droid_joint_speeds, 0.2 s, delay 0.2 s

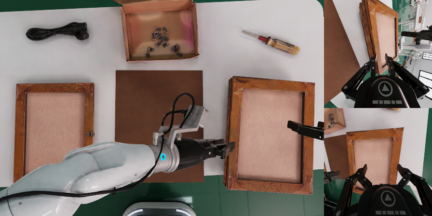R joints 96 -34 -59 39 -86 -78 70, 453 -420 132, 26 26 -93, -1 -96 -27, 102. L joints -91 76 82 -70 86 44 -122, 395 -195 145, 6 -73 -68, -18 -68 71, 32. Camera 447 -6 856, 7 -1 -100, 0 -100 1

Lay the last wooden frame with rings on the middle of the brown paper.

[-0.26, -0.02, -0.01, 0.79, 0.04, 0.28, 0.66, 0.66, -0.06, -0.53, -0.01, -0.20, -0.11, 0.18, 0.23, 0.02]
